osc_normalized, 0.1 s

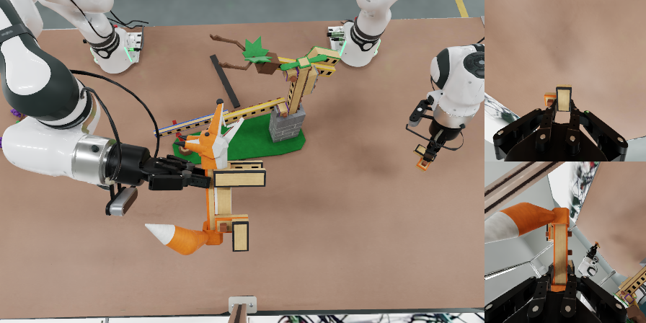R 706 -49 518, 17 97 -15, -62 -1 -79, 31. L 538 625 171, 25 18 -95, -75 65 -8, 31. Camera 867 30 1046, -34 -1 -94, 2 100 -2

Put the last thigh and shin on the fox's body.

[0.014, 0.003, 0.004, 0.028, 0.060, -0.021, 0.99, 0.016, -0.076, 0.044, 0.033, -0.025, -0.064, 1.00]
